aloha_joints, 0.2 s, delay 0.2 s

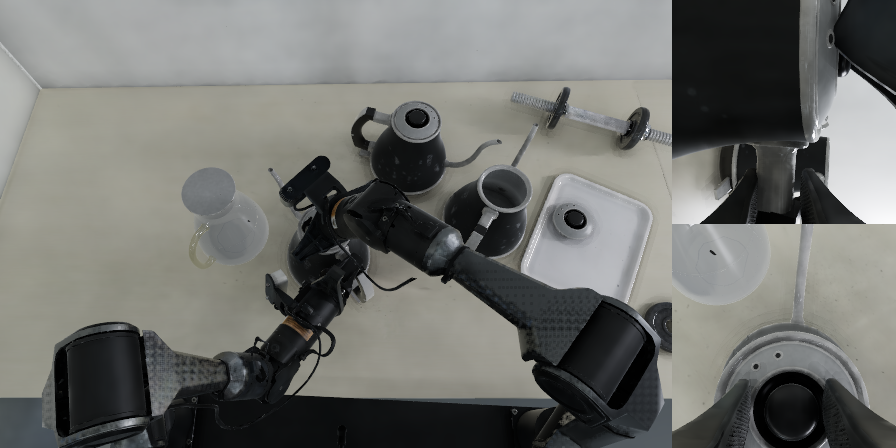R joints 51 103 -84 -1 45 4, 299 53 190, 32 35 -88, 73 -68 -1, 40. L joints -73 99 -23 -44 -61 -72, 239 4 153, 81 -54 -25, 17 -20 97, 23. Camera 4 -2 869, 40 4 -92, 3 -100 -3
[-1.278, 1.730, -0.410, -0.760, -1.067, -1.254, 0.23, 0.885, 1.797, -1.457, -0.021, 0.785, 0.072, 0.40]

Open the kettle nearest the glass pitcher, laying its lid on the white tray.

[-1.284, 1.731, -0.412, -0.777, -1.061, -1.248, 0.00, 0.884, 1.812, -1.464, -0.028, 0.791, 0.076, 0.00]
